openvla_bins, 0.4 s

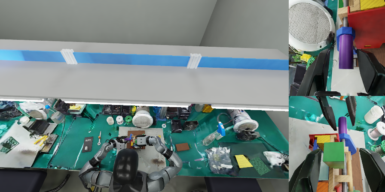R -60 344 894, -82 21 54, -1 -94 35, 47. L -148 353 942, 71 -6 70, 0 100 8, 35. Camera 1090, 2 -64 -76

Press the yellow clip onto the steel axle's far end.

160 121 107 130 129 125 149 105 131 110 124 127 125 114
